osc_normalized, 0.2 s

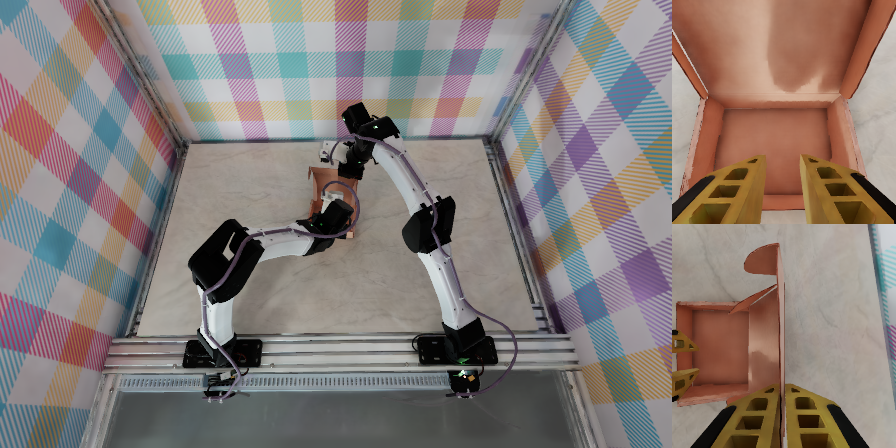R 479 -18 169, 24 37 -89, 97 -15 20, 1. L 379 13 67, 72 -12 -68, -17 -99 0, 24. Camera -162 0 963, 50 0 -86, -1 -100 -1

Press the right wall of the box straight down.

[0.000, 0.000, 0.000, 0.000, 0.000, 0.000, 1.00, -0.018, -0.076, -0.003, 0.001, 0.001, -0.008, 0.47]
